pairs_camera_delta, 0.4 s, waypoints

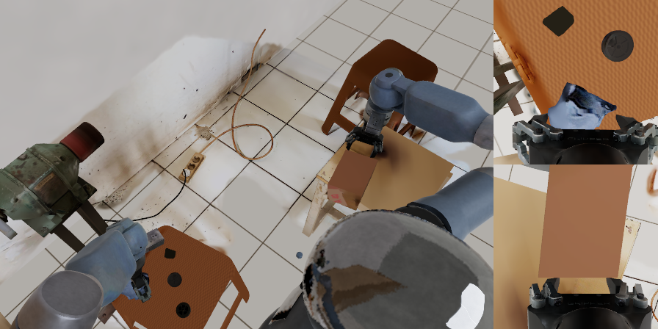R 369 -31 1210, -1 56 83, -92 -33 21, 69. L -323 360 1077, -15 63 76, 61 67 -43, 100. Camera 1594, 0 -54 -84

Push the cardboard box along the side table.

R: position x=-2 y=-19 z=-21 rotation rx=-0.1 ry=-0.7 rz=-1.0 grip=-1 | L: position x=+0 y=+0 z=+0 rotation rx=+0.3 ry=+0.2 rz=-0.4 grip=+3
